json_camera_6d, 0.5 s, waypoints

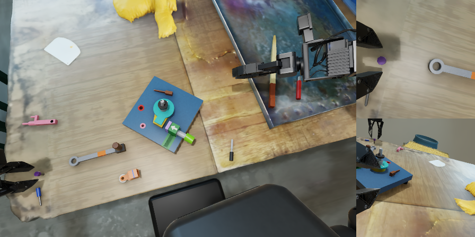R 187 -142 615, -87 6 49, 49 -4 87, 35. L -482 186 636, 21 19 96, 49 83 -27, 41. Camera 709, 0 -32 -95
{"right": {"position": [0.187, -0.142, 0.615], "rotation": [-0.066, -0.998, -0.004, 0.487, -0.036, 0.873], "gripper": 0.035}, "left": {"position": [-0.482, 0.186, 0.636], "rotation": [0.846, -0.526, -0.083, 0.489, 0.830, -0.269], "gripper": 0.041}}

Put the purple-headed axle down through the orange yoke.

{"right": {"position": [0.187, -0.142, 0.615], "rotation": [-0.066, -0.998, -0.004, 0.488, -0.036, 0.872], "gripper": 0.035}, "left": {"position": [-0.480, 0.187, 0.641], "rotation": [0.846, -0.527, -0.086, 0.489, 0.829, -0.272], "gripper": 0.040}}
